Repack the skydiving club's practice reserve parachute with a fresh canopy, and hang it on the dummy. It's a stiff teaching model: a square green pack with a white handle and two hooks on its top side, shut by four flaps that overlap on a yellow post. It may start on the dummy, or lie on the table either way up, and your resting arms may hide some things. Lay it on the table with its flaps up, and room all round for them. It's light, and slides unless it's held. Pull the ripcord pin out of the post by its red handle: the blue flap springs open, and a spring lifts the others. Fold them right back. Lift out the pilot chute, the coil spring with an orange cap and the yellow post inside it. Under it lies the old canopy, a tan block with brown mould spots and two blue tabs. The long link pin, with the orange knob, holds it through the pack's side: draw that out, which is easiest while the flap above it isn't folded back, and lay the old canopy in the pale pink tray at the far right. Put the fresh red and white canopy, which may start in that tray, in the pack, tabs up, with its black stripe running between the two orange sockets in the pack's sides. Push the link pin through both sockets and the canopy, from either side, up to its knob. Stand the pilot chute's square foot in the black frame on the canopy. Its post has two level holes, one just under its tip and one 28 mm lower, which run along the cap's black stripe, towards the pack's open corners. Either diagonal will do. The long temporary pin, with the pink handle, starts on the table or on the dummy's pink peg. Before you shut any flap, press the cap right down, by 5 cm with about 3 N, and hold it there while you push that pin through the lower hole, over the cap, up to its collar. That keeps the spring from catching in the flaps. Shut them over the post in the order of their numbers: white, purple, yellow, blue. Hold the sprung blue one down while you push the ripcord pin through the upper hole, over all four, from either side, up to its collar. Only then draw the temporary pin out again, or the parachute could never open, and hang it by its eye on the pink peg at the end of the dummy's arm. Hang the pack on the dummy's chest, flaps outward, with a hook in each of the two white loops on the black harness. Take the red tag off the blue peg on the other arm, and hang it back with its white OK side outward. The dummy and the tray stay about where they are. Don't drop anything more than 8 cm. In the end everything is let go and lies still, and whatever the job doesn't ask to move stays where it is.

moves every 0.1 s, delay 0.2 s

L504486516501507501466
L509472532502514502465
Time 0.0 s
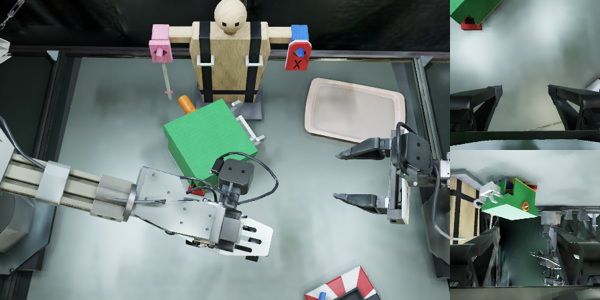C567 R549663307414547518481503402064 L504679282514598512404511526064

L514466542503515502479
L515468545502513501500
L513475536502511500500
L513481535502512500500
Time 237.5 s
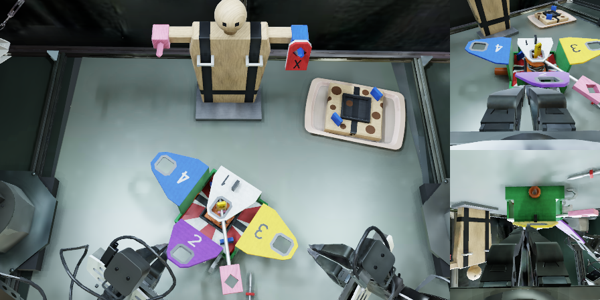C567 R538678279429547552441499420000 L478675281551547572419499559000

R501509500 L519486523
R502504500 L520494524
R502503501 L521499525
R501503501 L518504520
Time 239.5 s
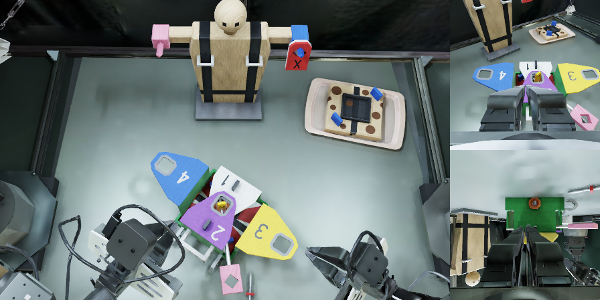C567 R538683279429547552441500419000 L481661286551547572418500558000

L498496490
L500498492
L501499494
L501501495
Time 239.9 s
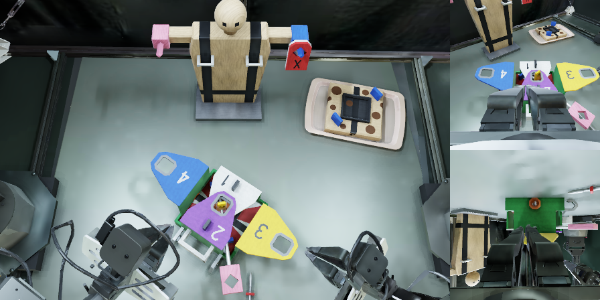C567 R538683279429547552441500419000 L480659285551547572418500558000

L501501495
L501501495
L501501495
L501501495
L501501496
L501500498
L501501499
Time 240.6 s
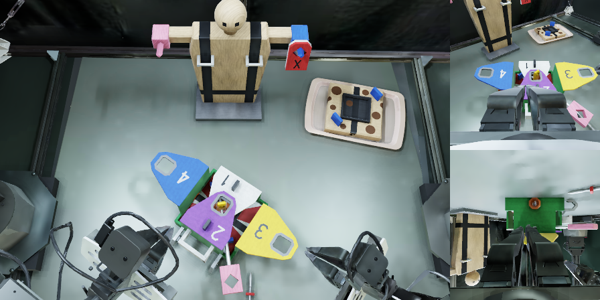C567 R538683279428547552441500419000 L480659284551547572419500558000

hold
hold
R495501504 L505489507500502502500
R490502508500499500500 L509477515499504504500
R486502512 L512467521496505503500
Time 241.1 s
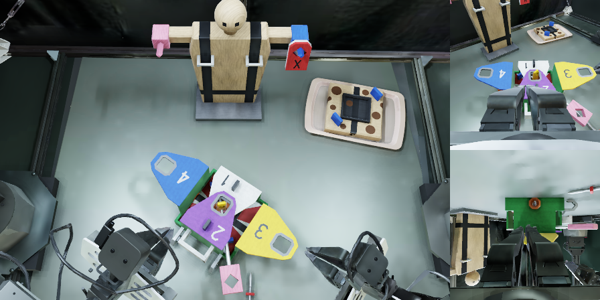C567 R538683279428547552442500419000 L480658283552547572420498559000

R490502512 L508476517496502501500
R489501511 L509477516496502500500
R487501511500500501500 L511473518496504502500
R484500514 L512466522495505502500
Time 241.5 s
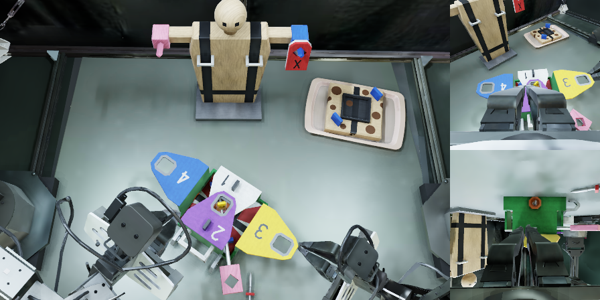C567 R535684281427547551443501418000 L484650288553551568423495564000

R487499510 L509476517496502501500
R490493506 L507477517496503501500
R491487504 L508473519497506502500
R491481505 L509467526496506502500
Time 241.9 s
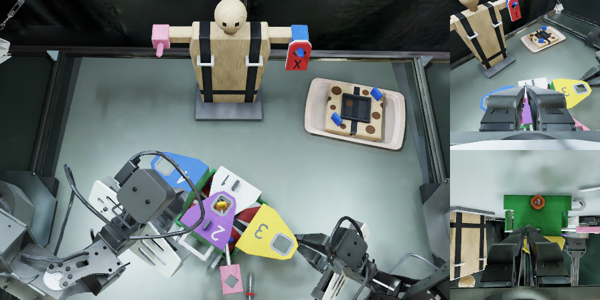C567 R532685285427546551443501418000 L487642294554555563427494568000

R493484504 L507477519496503500500
R492483504 L505478520496504500500
R491481504 L504476523496507502500
R490477505 L504470530495509502500
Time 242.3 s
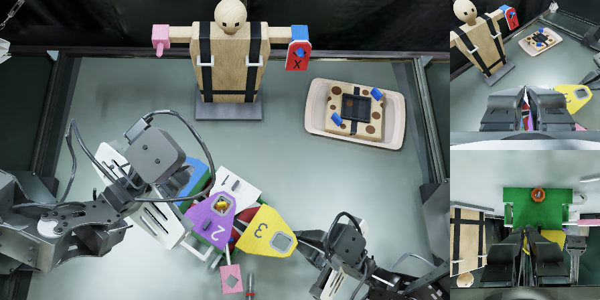C567 R530681286427547550444502417000 L490633301556559558432492573000

R493483504 L502478522496505500500
R489483505 L499486524496508499500
R486480507 L496491527495513500500
R486481508 L494492530496511500500
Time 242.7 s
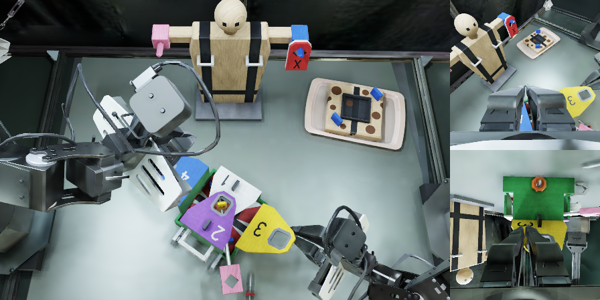C567 R529676287427547551444502417000 L490626309559564550441492580000

R484481511 L488502530495512499500
R481480512 L482510526495516500500
R483482510 L486508521496510498500
R481484511 L482510516495510496500
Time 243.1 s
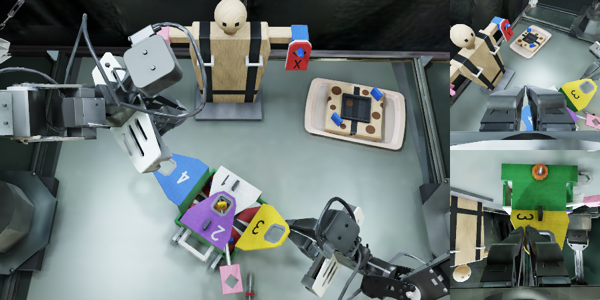C567 R525672289428547551444502417000 L488624318565567536457493590000

R478485513 L476515511495516496500
R476487515 L473522512495514494500
R477491514 L476530507495509492500
R479495512 L481534499495508492500
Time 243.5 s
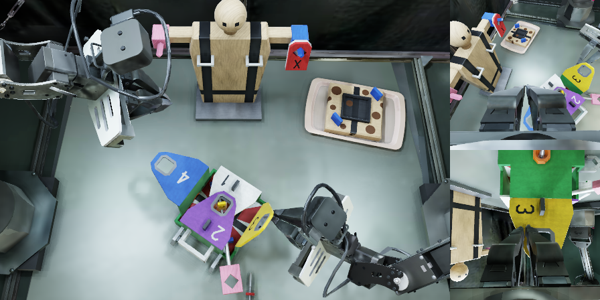C567 R520669293428547551443501418000 L480629325571567521476495597000

R480496511 L483537497495507493500
R482497511 L484538498495505493500
R482498510 L484539497496505493500
R487497508 L490526499495501495500
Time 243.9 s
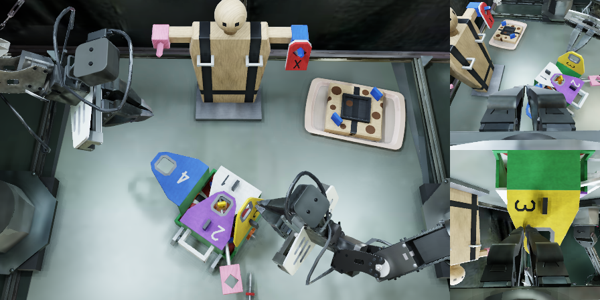C567 R515669297428547551443501418000 L472640324578562509491497600000

R489497506 L491528498495500495500
R489497506 L490533495496502495500
R488498507 L486540496496502494500
R490497506 L490529499495499496500
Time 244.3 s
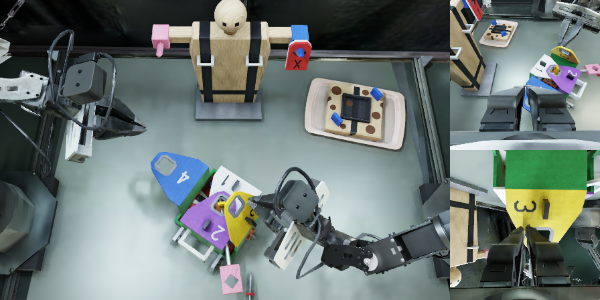C567 R512670299428547551443502418000 L468650322582557502499498600000

R496492502 L491530498495499496500
R501487498 L490536495496501496500
R505485496 L487542495496501495500
R504485495 L491529497495499497500
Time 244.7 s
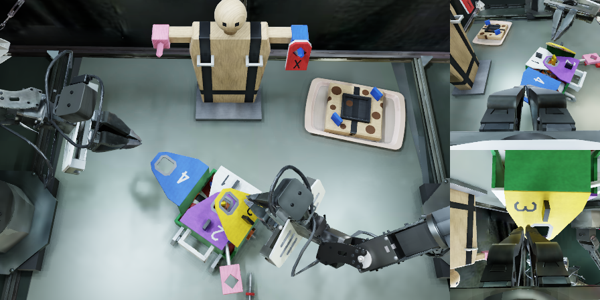C567 R511670300428547551443502418000 L465659321586552498505496600000

R511483490 L494528499494498498500
R517479487 L496530499495498498500
R518478485 L495531499495498499500
R511484490 L496521500495497500500
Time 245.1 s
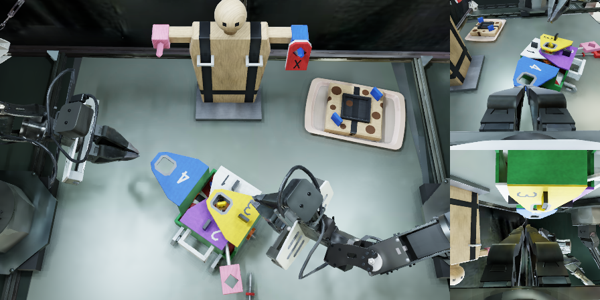C567 R514667298428547551442501418000 L463669319587548494509496600000

R509486493 L497517500495496500500
R509487494 L497517500496496500500
R509487493 L497517499496497500500
R508489493 L497515499496497501500
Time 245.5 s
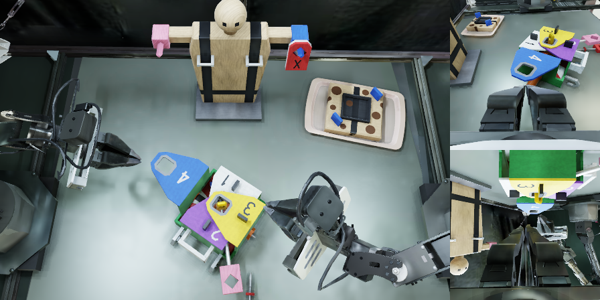C567 R519663294428547551442501418000 L462676319588547494509497600000

R506489494 L497513499496497501500
R505490496 L497512499496497501500
R505491496 L497512498496497500500
R505491496 L497512498496498500500
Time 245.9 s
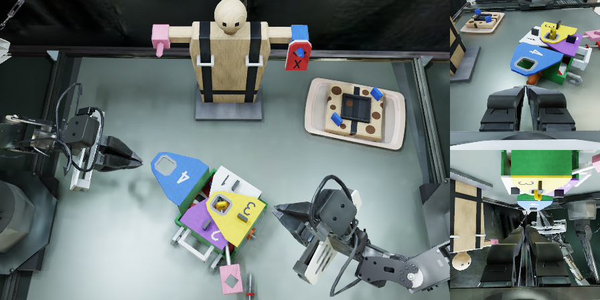C567 R522660292428547551442500418000 L462679320588547494508497600000

R505492496 L497511498496498501500
R502493497 L497508499496497501500
R500495498 L496507499497497501500
R499495499 L496506499497497501500
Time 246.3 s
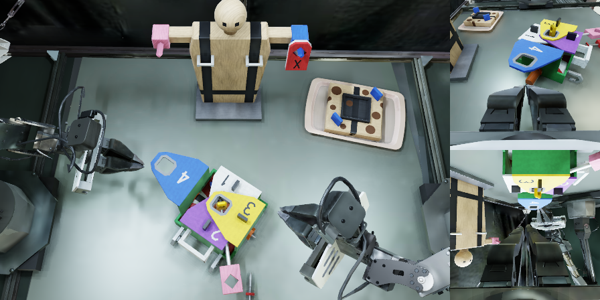C567 R524658291428547551442500418000 L463681319588546493509498600000

R499496499 L496506498497498501500
R499495498 L496505498497498501500
R499496499 L496505498497498501500
R499496498 L496505498497498501500
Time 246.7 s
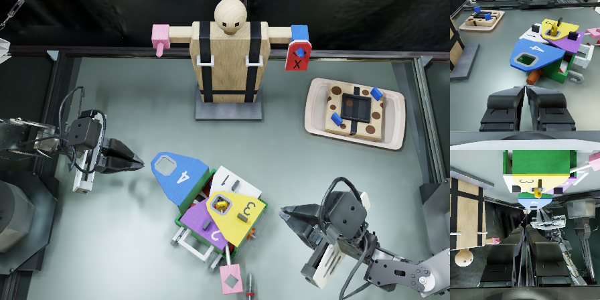C567 R524658291428547551442500419000 L463681319588546494508498600000

R499496499 L496505498497498501500
R499496499 L496505499497498501500
R499496498 L496505499497497501500
R499496499 L496505499497497501500
R499496499 L496505499497497501500
R499496499 L496505498497498501500
R499496499 L497505499497498501500
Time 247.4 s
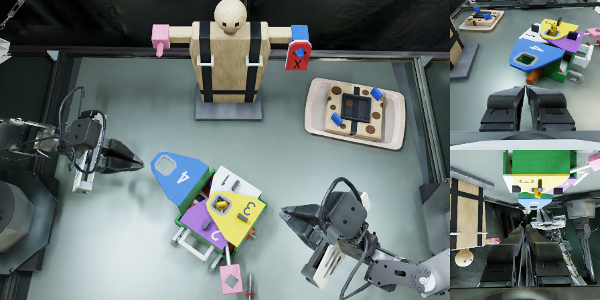C567 R524658291428547551442500419000 L462681319588546493508498600000

R498496499 L496505498497498501500
R498497499 L496505499497498501500
R499497499 L496505499497497501500
R499497499 L496504499497497501500
R498497499 L497504499497497501500
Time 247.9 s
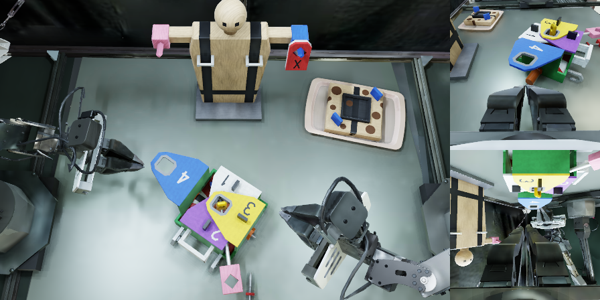C567 R524658291428547551442500418000 L462682319588547493509498600000

R499498499 L496505498497498501500
R499498499 L497504499497498501500
R499498499 L496504498497498501500
R499498499 L497504498497498501500
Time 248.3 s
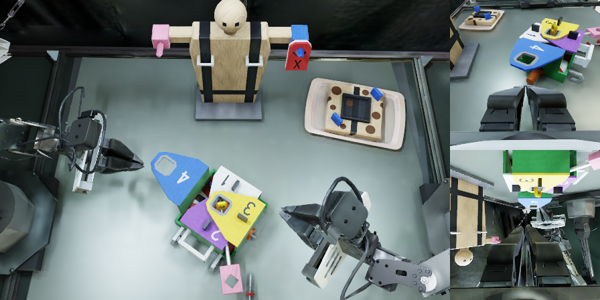C567 R524658291428547551442500418000 L462682319588547494508498600000

R498498499 L497504499497497500500
R499499499 L497504499497497500500
L496505499497498501500
L496505498497498501500
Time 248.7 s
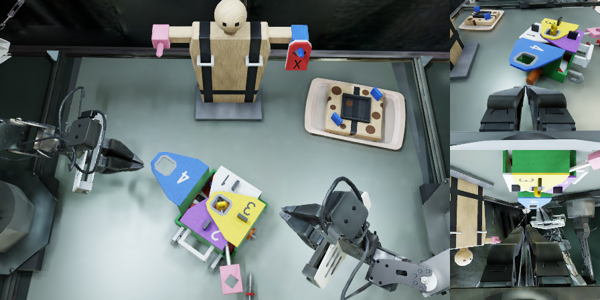C567 R524658291428547551442500418000 L462681319588547494508498600000

L497505498497498501500
R499498499 L497504499497497501500
L497504499497497501500
L496504499497498501500
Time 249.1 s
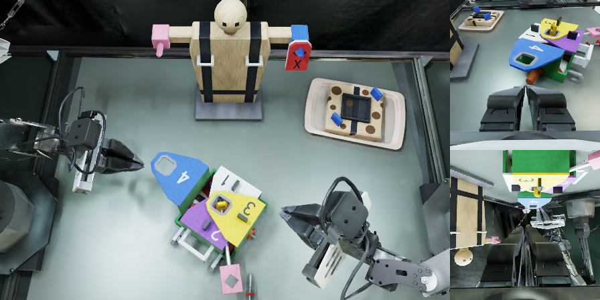C567 R524658291428546551442500418000 L462681319588547494508498600000

L497504498497498501500
L497504499497498500500
L497504498497497500500
L497504499497497501500
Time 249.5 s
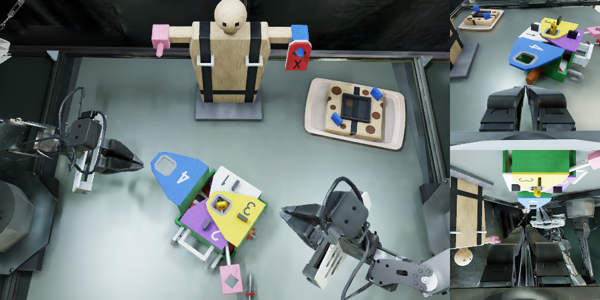C567 R524658291428546551442500418000 L462682319588547493509498600000

L496504498497498501500
L496504498497498501500
L496504498497498501500
L497504498497498501500
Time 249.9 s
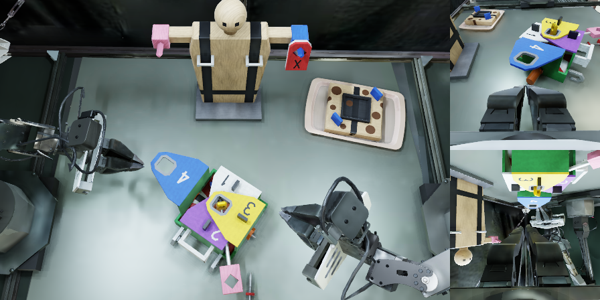C567 R524657291428546551443500418000 L462682319588547494508498600000

L497503499497498500500
R498500495502493495540 L504505494497498500500
R497498490504486492540 L511506489497497501500
R495496487504483490540 L516507485497498501500
R495497488504484490527 L517508485497498501500
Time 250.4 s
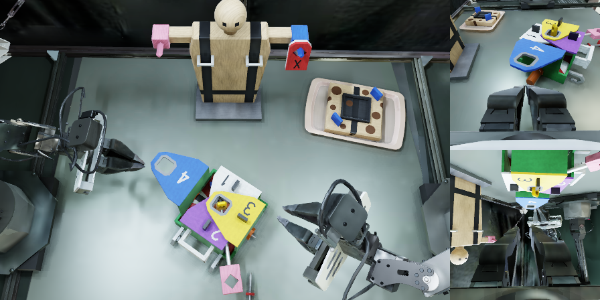C567 R523657289426548548448504415021 L464682319588546494508498600000

R495497489504484490514 L514502489497497501500
R495498488504484489505 L513495491498497501500
R495499488503484489500 L509486496
R495499488503484490500 L506480498
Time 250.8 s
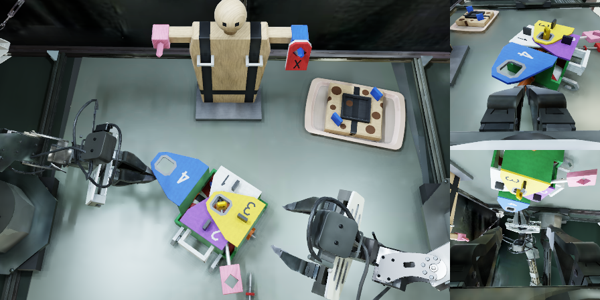C567 R522656283424556534470517406058 L469683313588547493508499600000

R494500488503484490500 L506479498499500500500
R494501488503485490500 L508479497499502500500
R494503487502485490500 L511480494499505500500
R495507487502485489500 L512482493500506500500
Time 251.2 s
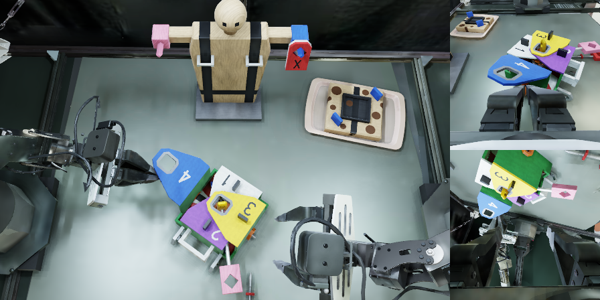C567 R521656278427564522496527404058 L472676311588547493508500600000

R494509487502485488500 L515484491500508501500
R494510487503485488500 L517486490500508502500
R494510486502485489500 L519489489500509504500
R495512487502485489500 L520493489501509505500
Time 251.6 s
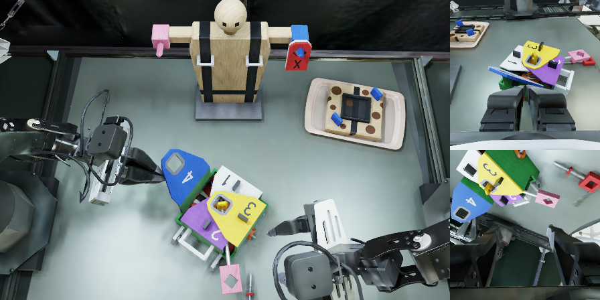C567 R519658272433574510522532408058 L476670308586548485517500599000

R494511488502485489500 L520498488501509507500
R494511488503485488500 L521501487501509507500
R494511487503486488500 L521505487502510508500
R494511487503486488500 L520507488502510508500
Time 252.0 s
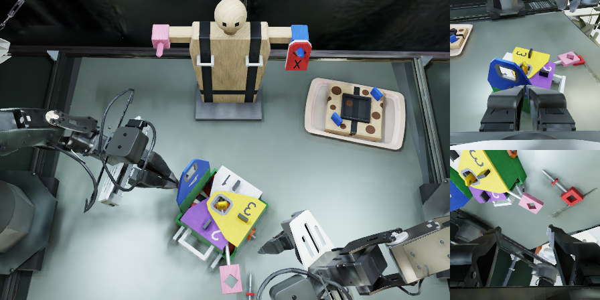C567 R518661267443582501547534418058 L482667304580554476529500596000

R494512487503485489500 L516508491502508507500
R494512488503485489500 L512508493501506506500
R494515488503485488500 L509507495501504505500
R495516487504485488500 L509507495501504505500
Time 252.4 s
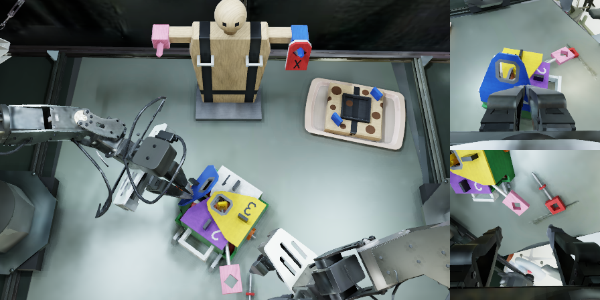C567 R517665262456590496568530433058 L488670300572562468541499591000

R495516488504485488500 L509508495501504505500
R495517486504485489500 L509508495501504505500
R495518485504485489500 L508508496500504504500
R496518484504484489500 L507509496500505503500
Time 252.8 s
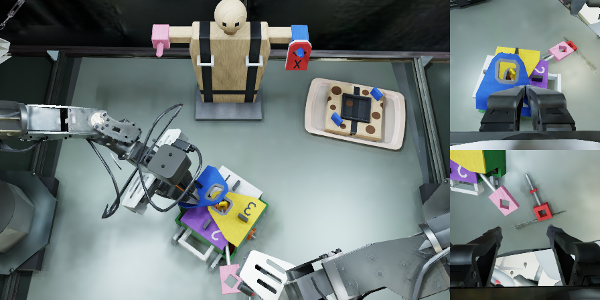C567 R515670258471595494584523452058 L490672298565567466547499588000

R497519482504483488500 L506510497500504503500
R497521483504483488500 L506510497500504503500
R497522482504483488500 L505511497500504502500
R497522483503484489500 L505510498500503501500
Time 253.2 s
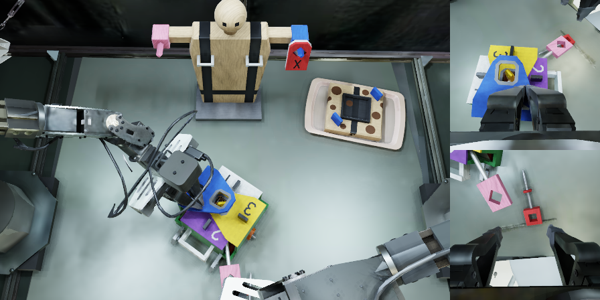C567 R514676253486599496595513472058 L492676297560571462553500585000

R498515487502489493500 L503507498
R499513491500494496500 L503505499499500500500
R500513495499498498500 L503503499
R499514496499499499500 L503503499498500499500
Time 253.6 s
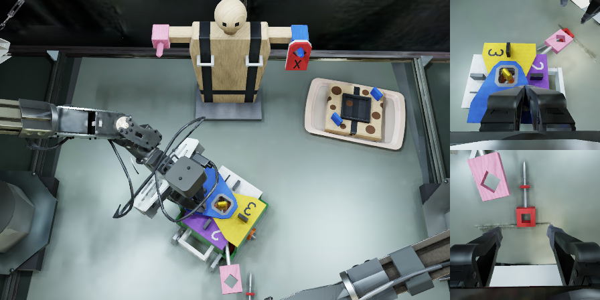C567 R513683249498600500599502490058 L493679296557572461557500582000

R499512496499499499500 L502504500
R501511496 L501505500
R500509496499499499500 L500505501
R500508495 L500506501
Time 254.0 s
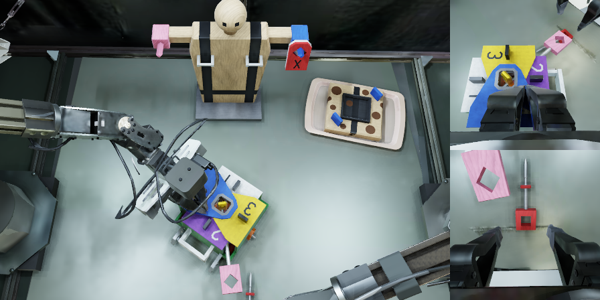C567 R512688248500600500600500492058 L493679296557571459559499581000

R500508495499498499500 L500507501499499502500
R500507496 L499508501
R500505497 L499507501
R499501496 L499506501
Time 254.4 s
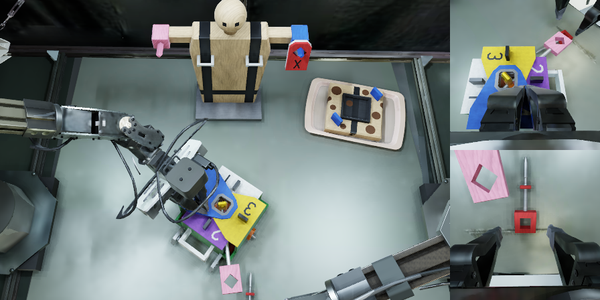C567 R512691248501600501600499494058 L494679296557571459559499581000

R500500497 L499506501
R500500497 L498506500
R500500497 L499506501
R500500497 L499506501
R500499497 L499506501
R500499497 L498507500
R500500498 L498507500
L498507500
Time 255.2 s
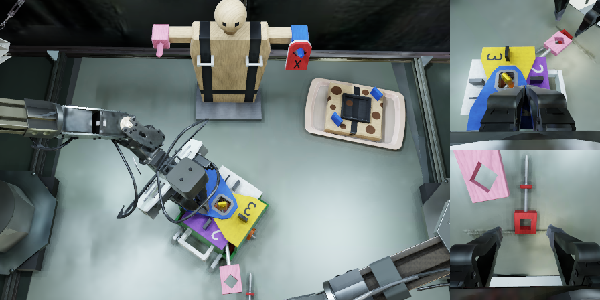C567 R512692248501600501600499494058 L494679295557571458559499580000

R500499499 L498507500
R501500499 L498507500
L498507500
L499506501
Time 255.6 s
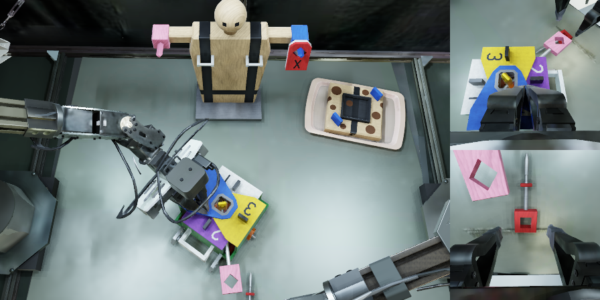C567 R512692247501600500600499494058 L494679295557571458559499580000

R501505500 L498507500
R501510500 L498507500
R501514501 L498507500
R504519501 L498507501
R504518502 L498507500
R503516502 L498507501
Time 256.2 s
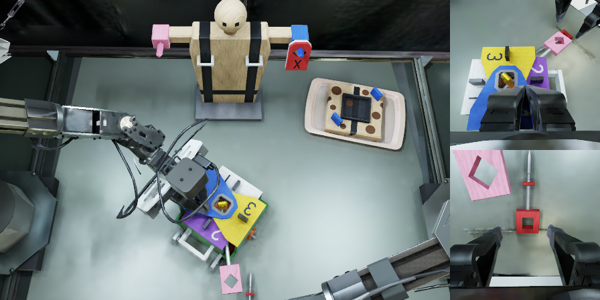C567 R512694247500600499600500494058 L494679295557571458559499580000

R503514502 L498507500
R503510502 L498507501
R504510502 L499506501
R504511502 L498507500
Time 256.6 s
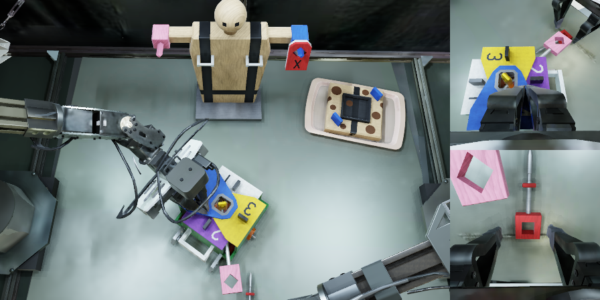C567 R511698247500600499600500494058 L494679295557571458559499580000

R504513502 L498507500
R504512502 L498507500
R504509502 L498507500
R504506502 L498507501
